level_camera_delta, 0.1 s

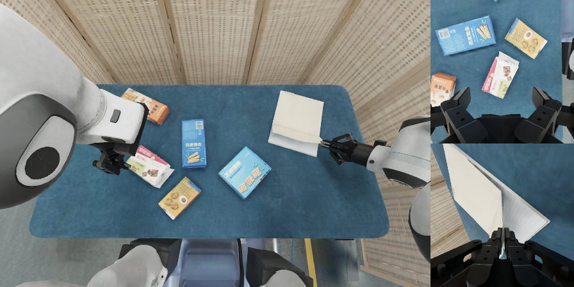R 450 671 254, -50 66 56, -2 64 -77, 4. L -205 419 147, 0 100 4, -15 3 -99, 85. Camera 748, 0 94 35, 100 0 0

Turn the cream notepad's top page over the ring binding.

R505477506478495501496
